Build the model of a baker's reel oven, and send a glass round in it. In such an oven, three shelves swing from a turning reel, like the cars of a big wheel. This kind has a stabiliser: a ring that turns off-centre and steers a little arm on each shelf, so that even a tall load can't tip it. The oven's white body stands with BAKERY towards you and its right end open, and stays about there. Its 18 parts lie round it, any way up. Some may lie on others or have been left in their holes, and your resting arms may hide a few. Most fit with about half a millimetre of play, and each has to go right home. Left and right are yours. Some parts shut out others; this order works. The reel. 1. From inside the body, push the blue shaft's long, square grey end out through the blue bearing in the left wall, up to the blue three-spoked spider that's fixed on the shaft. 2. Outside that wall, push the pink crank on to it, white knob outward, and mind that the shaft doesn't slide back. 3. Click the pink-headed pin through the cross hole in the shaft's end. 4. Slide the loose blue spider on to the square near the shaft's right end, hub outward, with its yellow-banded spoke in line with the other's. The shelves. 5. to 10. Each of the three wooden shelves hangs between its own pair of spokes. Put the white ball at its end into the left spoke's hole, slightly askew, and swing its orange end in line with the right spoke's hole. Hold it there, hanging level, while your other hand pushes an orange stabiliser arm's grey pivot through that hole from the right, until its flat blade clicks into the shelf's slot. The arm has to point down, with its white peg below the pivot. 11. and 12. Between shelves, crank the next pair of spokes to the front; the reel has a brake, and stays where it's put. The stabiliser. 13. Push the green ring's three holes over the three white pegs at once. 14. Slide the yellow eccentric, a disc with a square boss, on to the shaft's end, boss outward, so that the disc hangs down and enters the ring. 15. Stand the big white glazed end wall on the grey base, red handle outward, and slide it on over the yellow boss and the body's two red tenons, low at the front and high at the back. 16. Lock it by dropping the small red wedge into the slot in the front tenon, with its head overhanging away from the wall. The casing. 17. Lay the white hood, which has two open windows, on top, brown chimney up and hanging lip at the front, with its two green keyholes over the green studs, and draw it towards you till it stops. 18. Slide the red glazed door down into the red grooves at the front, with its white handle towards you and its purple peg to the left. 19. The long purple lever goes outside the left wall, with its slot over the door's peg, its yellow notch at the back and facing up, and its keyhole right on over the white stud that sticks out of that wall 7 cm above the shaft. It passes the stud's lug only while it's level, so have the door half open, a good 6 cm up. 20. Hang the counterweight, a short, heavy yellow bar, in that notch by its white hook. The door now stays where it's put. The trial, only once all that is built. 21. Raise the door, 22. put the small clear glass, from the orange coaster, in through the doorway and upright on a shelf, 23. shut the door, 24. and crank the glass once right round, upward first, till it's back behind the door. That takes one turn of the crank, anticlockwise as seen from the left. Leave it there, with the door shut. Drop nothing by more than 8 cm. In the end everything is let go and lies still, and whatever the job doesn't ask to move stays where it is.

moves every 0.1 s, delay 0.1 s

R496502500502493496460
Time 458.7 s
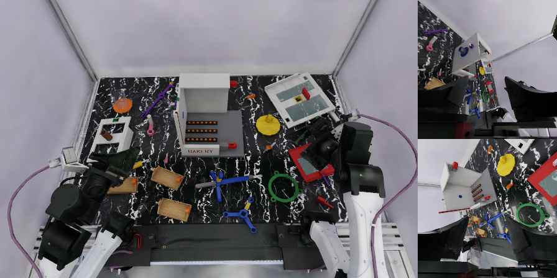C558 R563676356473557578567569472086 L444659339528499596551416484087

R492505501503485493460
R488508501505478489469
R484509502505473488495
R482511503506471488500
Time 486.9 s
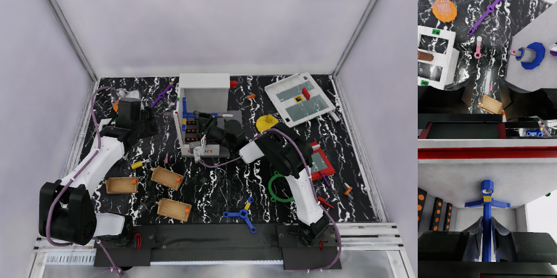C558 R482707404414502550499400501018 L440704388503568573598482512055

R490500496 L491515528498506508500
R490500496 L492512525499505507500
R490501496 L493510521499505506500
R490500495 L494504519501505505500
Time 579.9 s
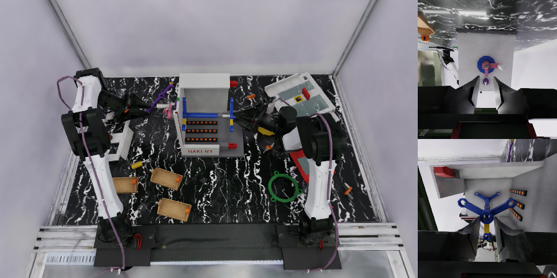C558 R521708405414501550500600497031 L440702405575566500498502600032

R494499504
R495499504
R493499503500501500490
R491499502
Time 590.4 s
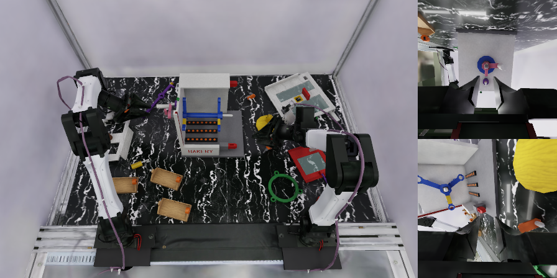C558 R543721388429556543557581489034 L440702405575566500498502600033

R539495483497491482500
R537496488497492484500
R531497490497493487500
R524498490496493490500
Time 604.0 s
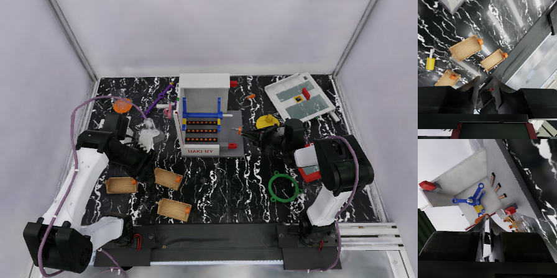C558 R530714389429535561499586449008 L451699338555583510563466430033

L493524518513529513500
L495522517513529512500
L495522517512530512500
L496522517512530512500
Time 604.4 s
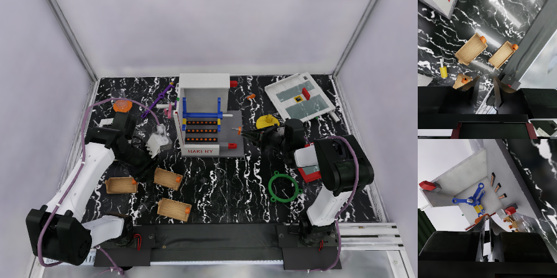C558 R530714389429535561499586449008 L450704341549587504545478414033

L496522517512530512500
L497522516511530511500
L497521516511530511500
L498520516510530511500
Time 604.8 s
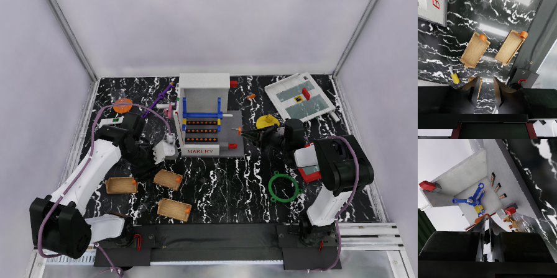C558 R530714389429535561499586449008 L449708343542591499522489403033

L499520515509530510500
L500520514508530510500
L501520513507529509500
L500516511506521507500
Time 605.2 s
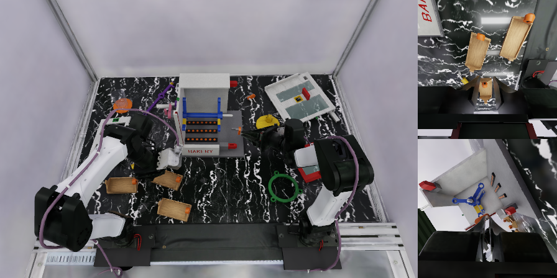C558 R530714389429535561499586449008 L449712345535594495496496400033

L501515509505519507500
L501515508504517506500
L502515507503516506500
L502516506502516506500
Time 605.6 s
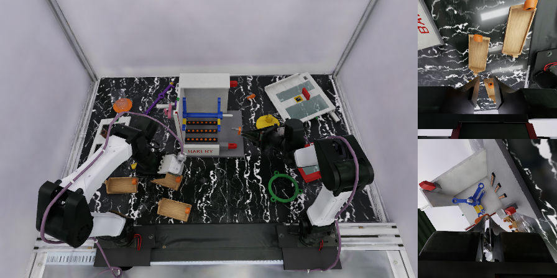C558 R530714389429535561499586449008 L450714346530595493479499402033

L502516505502516506500
L502515504502516506500
L501514504501512505500
L500511504501508504500
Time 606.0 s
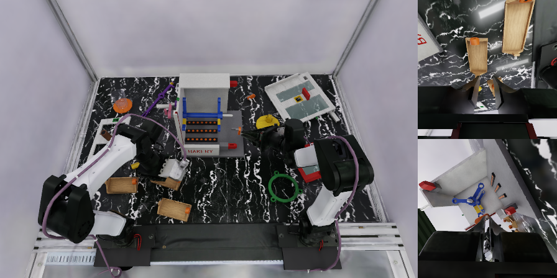C558 R530714389429535561499586449008 L451717346526596490467499406033

L499509505501505504500
L499509504501504504500
L499508504501504503500
L499508503500503503500
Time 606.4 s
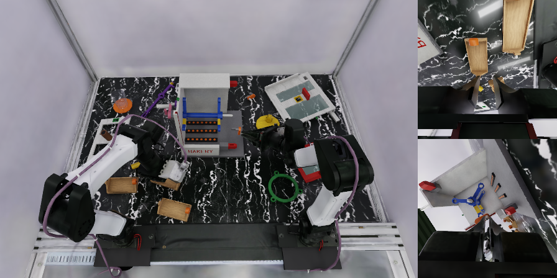C558 R530714389429535561499586449008 L451717347525596490464499407033

L499507503500503503500
L499505502
L500502501
hold
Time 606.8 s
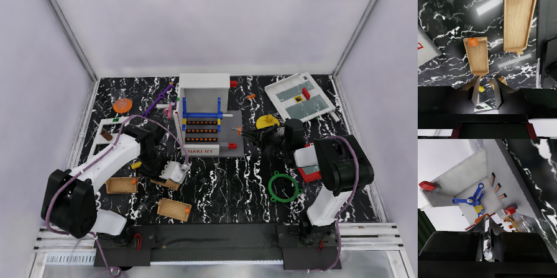C558 R530714389429535561499586449008 L451719347522597489462498408033

hold
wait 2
L506513502502496498500
L511524504503493497500
L513528505504492496500
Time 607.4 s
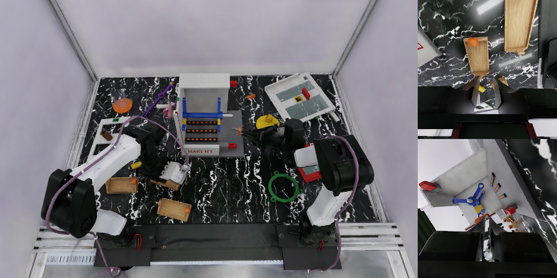C558 R530714389429535561499586449008 L451721347522597490461499408033

L512525505503492496500
L510520506503494497500
L508518503501495498500
L507515501500497498500
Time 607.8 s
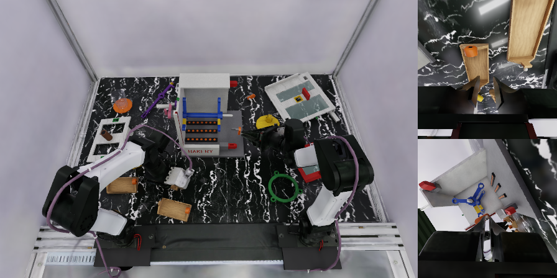C558 R530714389429535561499586449008 L453729347523597492465500406033

L506513500500497498500
L505508501501497498500
L505507500500497499500
L504507499
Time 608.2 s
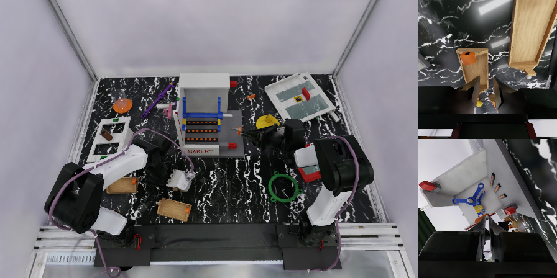C558 R530714389429535561499586449008 L454733346523597492465500406033

L503508498499498500500
L502509496
L502507498498498500500
L502505499
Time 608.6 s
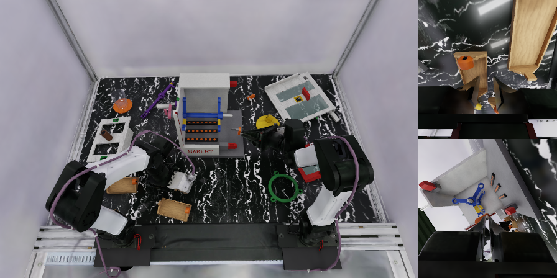C558 R530714389429535561499586449008 L455735345523597491465500406033

L501502501
hold
hold
hold
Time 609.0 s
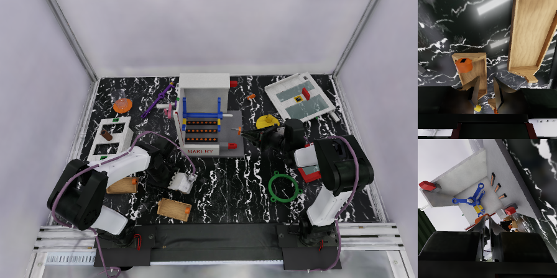C558 R530714389429535561499586449008 L455736345522597490465499406033

L501500500500498499468
L501500500500498499468
L501500500500499499479
hold
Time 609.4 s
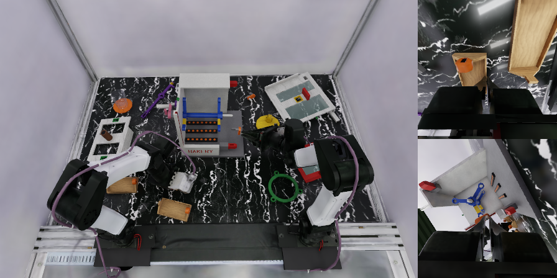C558 R530714389429535561499586449008 L455736345523597491467499406003

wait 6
L492488491496498504498
L484475482492496508498
L497466484495498511498
L512459492500501513498
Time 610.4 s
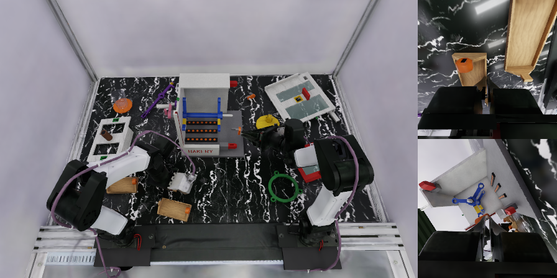C558 R530714389429535561499586449008 L454735343521597488469495405003

L528461497504506512498
L532467496505507512498
L524475495504505512498
L524478497503504510498
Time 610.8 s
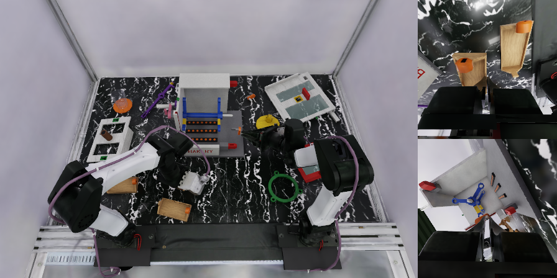C558 R530714389429535561499586449008 L465724341514598489460495408003

L527477501503503507498
L531476504503503505498
L533477511502501502498
L533478517501499501498
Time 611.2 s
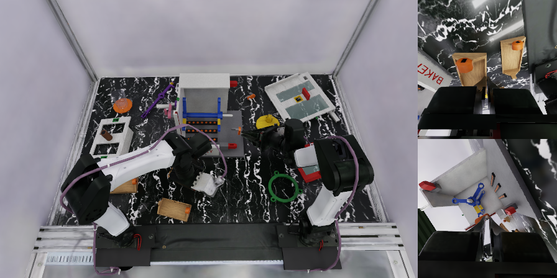C558 R530714389429535561499586449008 L475719340510599489455495411003

L530480521501497500498
L527483527500495498498
L523485531499493497498
L520486535499492496498
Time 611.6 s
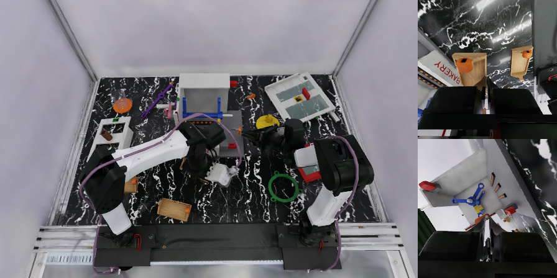C558 R530714389429535561499586449008 L486715347512599490457497410003

L516488541499490496498
L511491544499490496498
L509492543499490496498
L505495540499491497498
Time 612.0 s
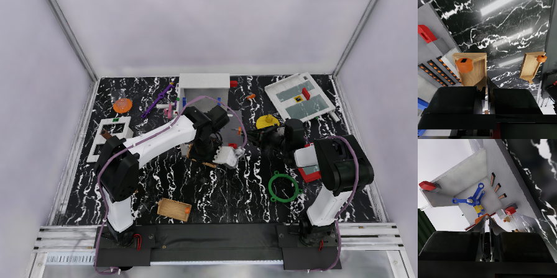C558 R530714389429535561499586449008 L491713359518598491465498406003

L503496534499493498498
L502496529500495498498
L501496524500496499498
L500495516
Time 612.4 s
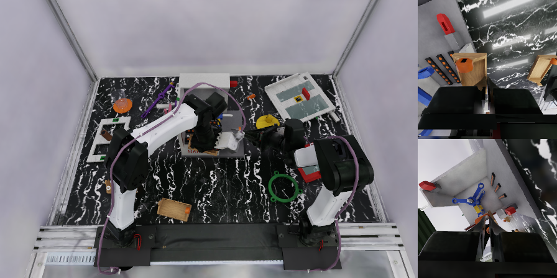C558 R530714389429535561499586449008 L492713370521597492473497404003

L500496514
L500497513
L500498514
L500499515
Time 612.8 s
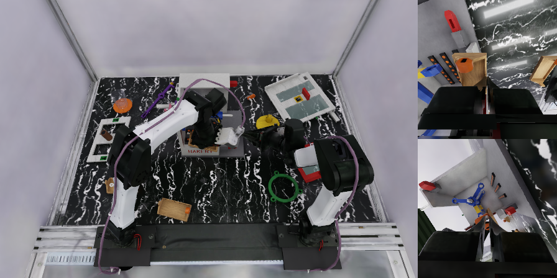C558 R530714389429535561499586449008 L492714373521597492475497403003

L499499514
L500498513
L500497513
L500496510
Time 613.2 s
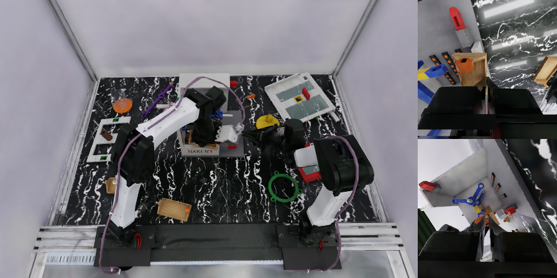C558 R530714389429535561499586449008 L492715376521597491476497403003

L499496508
L499495506
L499495505
L499495505
L499495505
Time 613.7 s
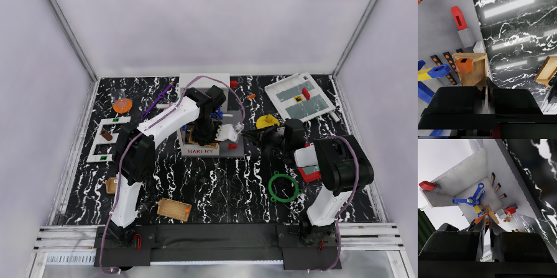C558 R530714389429535561499586449008 L492715377521597491476497403003

L499495505
L499498503
hold
hold
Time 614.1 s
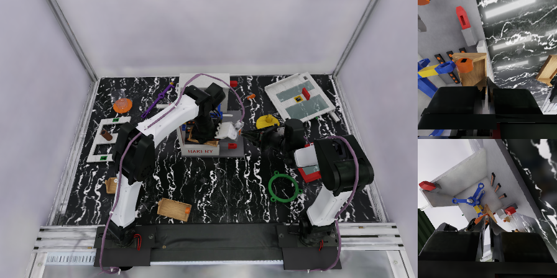C558 R530714389429535561499586449008 L492714378522597492475498403003

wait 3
L498499500500499499498
L496499501
L496499501
L497500500
hold
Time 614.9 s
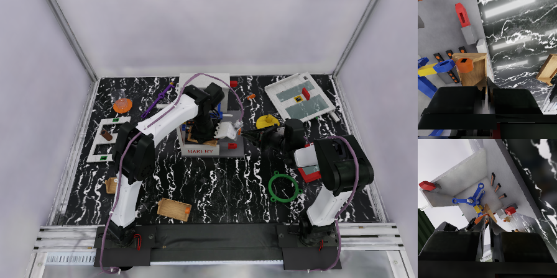C558 R530714389429535561499586449008 L491714379521597492475497403003

L500499498
L500499498
L500499498
L500500498
L500500498
hold
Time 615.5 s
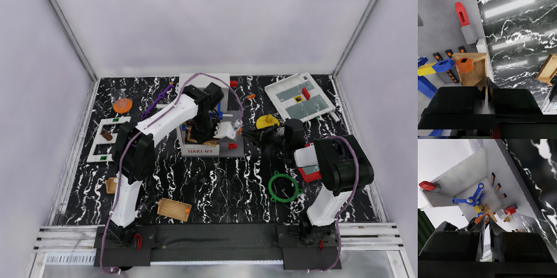C558 R530714389429535561499586449008 L491714379521597491475497403003

L501497500
L501496501
L501496501
L501496501
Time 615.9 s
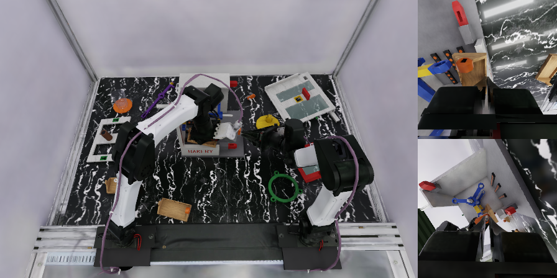C558 R530714389429535561499586449008 L491715378521597491475496403003

L501495501
L500494500
L500494500
L500495500
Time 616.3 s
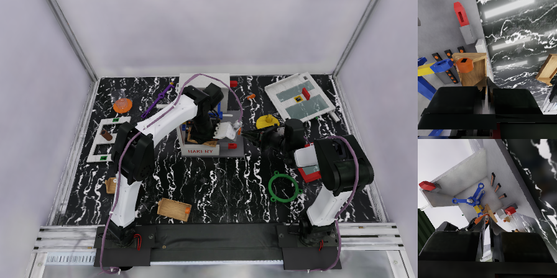C558 R530714389429535561499586449008 L491714378522597492475497403003

L499497500
L499497500
L500497500
L500497500
L500497500
L500497500
L500497500
L500498501
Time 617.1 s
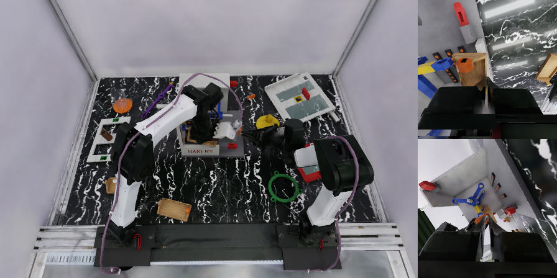C558 R530714389429535561499586449008 L491714378522597492475497403003

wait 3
L500502501
L499504500
L499504500
L499504500
L500504500
L499504500
L499504500
L499504500
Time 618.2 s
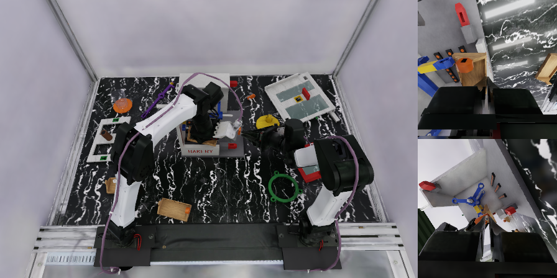C558 R530714389429535561499586449008 L491713378522597492475497403003

L499503500
hold
hold
hold
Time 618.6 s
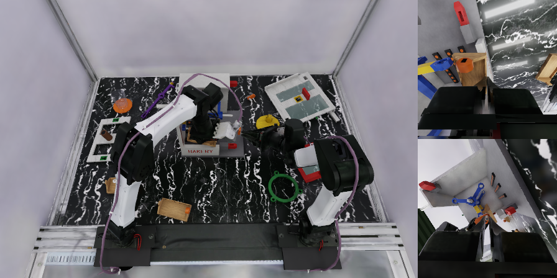C558 R530714389429535561499586449008 L491714378522597492475497403003

L499499500
L497499500
L496499500
L494499500
L493499500
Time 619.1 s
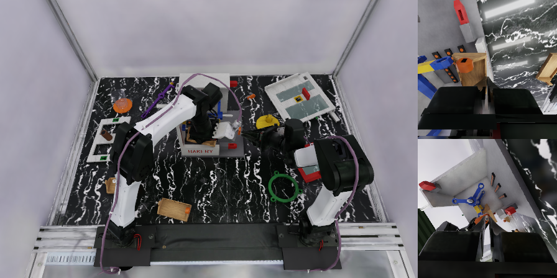C558 R530714389429535561499586449008 L490714378522597492475497403003

L492500500
L493500500
L494501501
L496502501
